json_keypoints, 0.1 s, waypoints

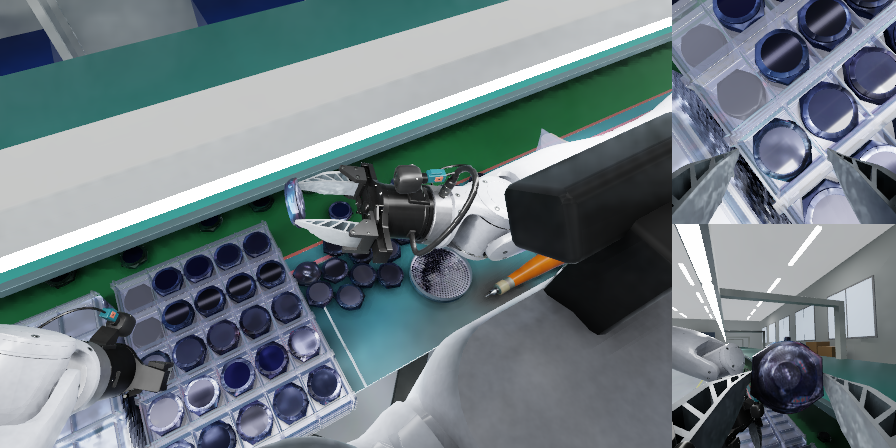R 294 70 362, 37 89 26, 93 -38 -5, 54. L 305 349 107, 28 -17 -94, -62 -78 -4, 69. Camera 21 171 727, 51 -27 -82, -46 -89 0
{"right": {"points": [248.8, -36.9, 330.8, 259.5, 83.8, 363.7, 328.0, 56.0, 360.3]}, "left": {"points": [271.7, 369.9, 220.0, 277.2, 314.4, 104.9, 332.8, 383.7, 108.5]}}

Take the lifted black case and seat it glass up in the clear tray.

{"right": {"points": [237.9, -18.3, 348.7, 260.1, 91.4, 395.2, 292.2, 80.8, 392.5]}, "left": {"points": [271.9, 370.2, 221.0, 277.9, 314.8, 105.8, 333.1, 384.0, 109.5]}}
